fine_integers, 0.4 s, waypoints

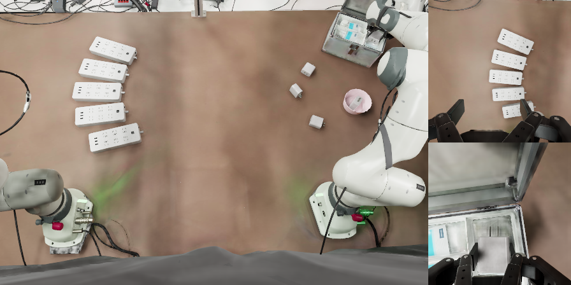R 729 -813 114, 19 -9 -98, -52 -85 -2, 49. L 579 512 498, 2 3 -100, 5 -100 -3, 88. Camera -169 -28 1210, 34 -2 -94, -3 -100 1
72904,-81298,11393,29752,-8440,3163,4875,57921,51223,49758,-31119,-713,-374,8830

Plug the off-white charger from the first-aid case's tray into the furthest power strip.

72904,-81298,11993,29703,-8409,3083,875,57921,51223,49758,-31119,-713,-375,8454
